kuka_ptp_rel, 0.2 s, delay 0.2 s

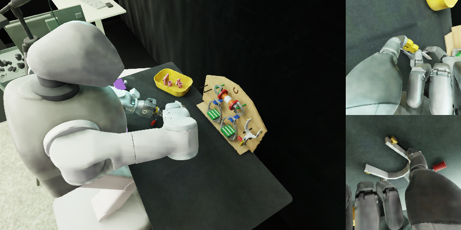R joints 94 -14 -36 79 -91 1 -14, 445 43 17, -1 -1 -100, -84 -55 1, 70, tips -59 -57 202, -58 -142 201, -27 -79 96, -7 -82 91, 12 -87 82. L joints 12 -39 44 122 124 28 28, 377 136 82, 73 48 -49, 55 -84 0, 30, tips -51 75 195, -51 116 195, -26 79 97, -7 82 92, 11 86 82. Camera 86 -554 926, 32 54 -78, 86 -51 0

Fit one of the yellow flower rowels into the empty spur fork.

R: GRIP(26.9)
L: PTP_REL {A1 0.34, A2 0.65, A3 -0.50, A4 -0.94, A5 -0.80, A6 0.45, A7 -0.11}
L: GRIP(0.0)
